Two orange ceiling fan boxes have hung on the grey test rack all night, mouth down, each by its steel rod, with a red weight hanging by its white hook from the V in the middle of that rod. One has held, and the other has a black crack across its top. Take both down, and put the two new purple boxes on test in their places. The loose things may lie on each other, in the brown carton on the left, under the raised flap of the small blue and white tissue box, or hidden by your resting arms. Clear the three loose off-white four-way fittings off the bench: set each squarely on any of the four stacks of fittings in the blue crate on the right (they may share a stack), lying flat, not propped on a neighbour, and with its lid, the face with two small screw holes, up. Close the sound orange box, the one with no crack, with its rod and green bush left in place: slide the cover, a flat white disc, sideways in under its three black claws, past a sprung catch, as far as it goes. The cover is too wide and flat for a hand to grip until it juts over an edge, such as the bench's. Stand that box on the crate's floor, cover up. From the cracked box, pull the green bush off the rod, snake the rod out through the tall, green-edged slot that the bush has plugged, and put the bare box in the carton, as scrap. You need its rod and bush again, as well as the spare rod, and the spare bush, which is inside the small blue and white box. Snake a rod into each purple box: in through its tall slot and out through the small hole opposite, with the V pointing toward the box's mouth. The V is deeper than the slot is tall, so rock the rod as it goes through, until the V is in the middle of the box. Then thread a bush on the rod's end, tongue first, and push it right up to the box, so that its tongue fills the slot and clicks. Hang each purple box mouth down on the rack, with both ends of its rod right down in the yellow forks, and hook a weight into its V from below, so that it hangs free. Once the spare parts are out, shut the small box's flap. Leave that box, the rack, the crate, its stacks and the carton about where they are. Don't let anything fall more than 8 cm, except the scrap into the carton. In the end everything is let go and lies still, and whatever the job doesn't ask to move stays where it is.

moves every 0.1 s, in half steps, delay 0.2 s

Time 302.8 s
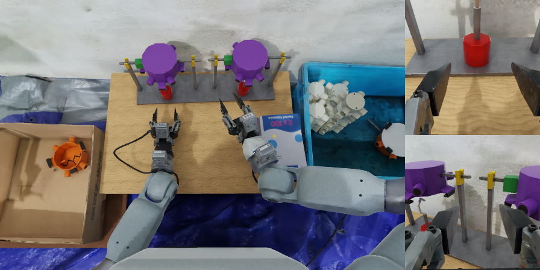C573 R520703342460512591592498540045e626646255 L467743349500523597600499500064e428699197

R622488472500512500500e549452404
R610486475500512500500e537458409
R604490476498510500500 Le477496514
R571490484500506500500 Le475496516
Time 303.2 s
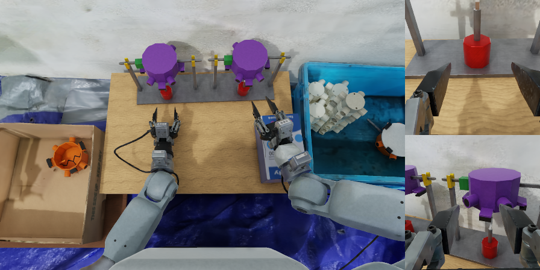C573 R545699337467512594594499533045e636636238 L468742349500522597600499500064e425698199

R545494490500506500500
R515500493
R506502496
R500504496
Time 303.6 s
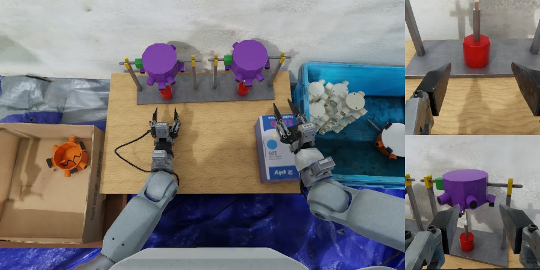C573 R557697335472512595596499528045e640629228 L467742349500522597600499500064e423698201

R500502498
hold
hold
hold
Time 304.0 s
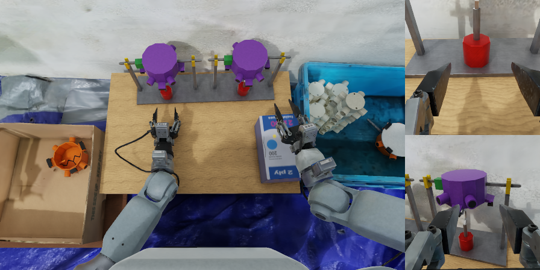C573 R558697334472512595596499528045e640629228 L467742349500523597600499500064e422698201

L499502508
L499504516
L497508538500502500500
L498512554
L495512559
L498512552500502500500e498502552
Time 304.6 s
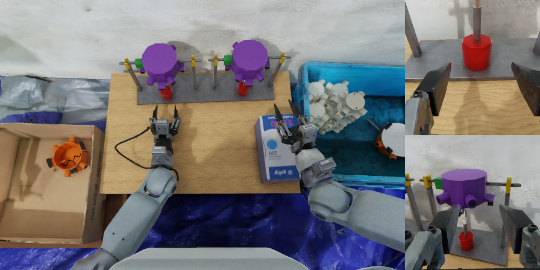C573 R558697334472512595596499528045e640629228 L467744352501523597600499499064e423698204

L500512544e496500548
L499508542
L503508532
L504506524
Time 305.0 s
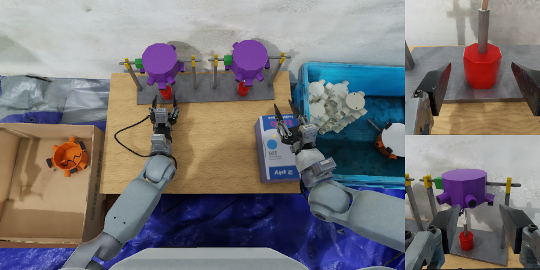C573 R558697334472512595596499528045e640629228 L466746364501523597600499499064e423699215

L505504510500500500460
L504502504500500500460
L504502500500500500460e494498504
L502500500500500500460
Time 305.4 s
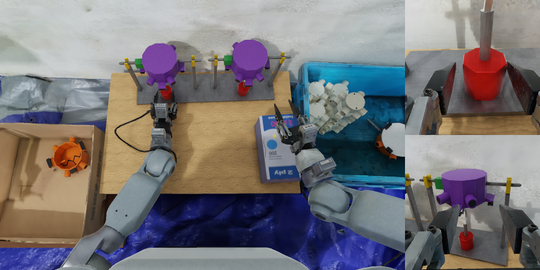C573 R558697334472512595596499528045e640629228 L466747368501523597600499499048e425699218

L504500500500502500460
L502500500500502500460
hold
hold
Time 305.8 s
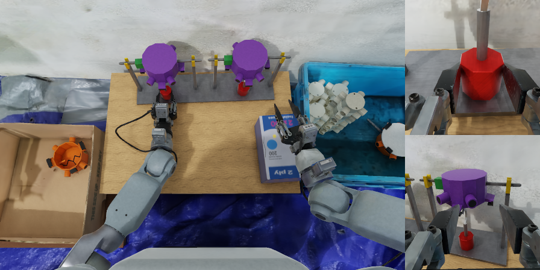C573 R558697334472512595596499528045e640629228 L466747368501522597600499499042e424699219

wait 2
L502494500500498500490
L504488500
L506478502500496498490
L508468503502494498490
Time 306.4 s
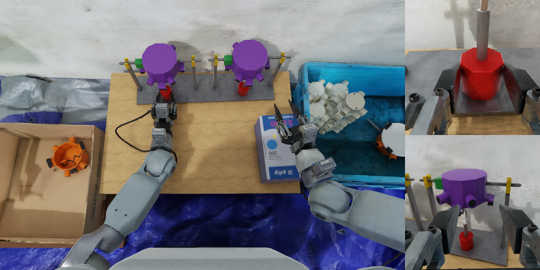C573 R558697334472512595596499528045e640629228 L466747368502523597600499499042e424699219

L506462506
L505462508e485494509
L501472508e483494509
L503476510
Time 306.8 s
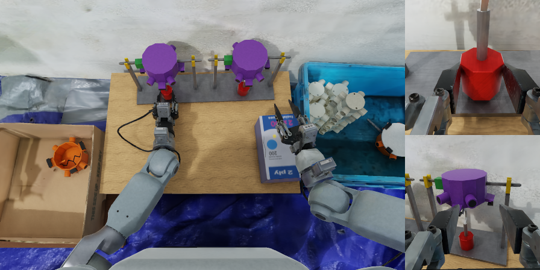C573 R558697334472512595596499528045e640629228 L467745367499524597600499502042e424699218

L505478510
L503480508
L501480508
L501480508
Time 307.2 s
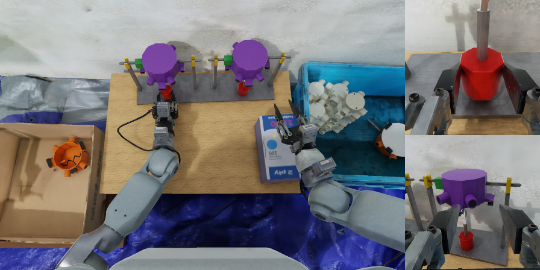C573 R558697334472512595596499528045e640629228 L467744367499524597600499501042e423699219

L500484506
L500490504
L498496502
L500496502
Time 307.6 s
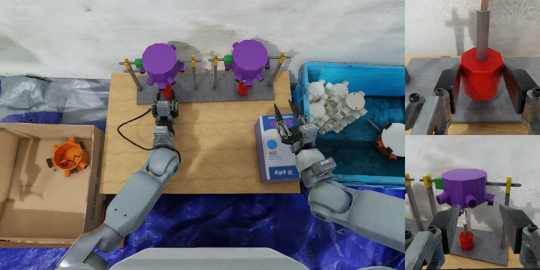C573 R558697334472512595596499528045e640629228 L467742368499523597600499501042e423699220

hold
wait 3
L500496500
L500490500
L500482500
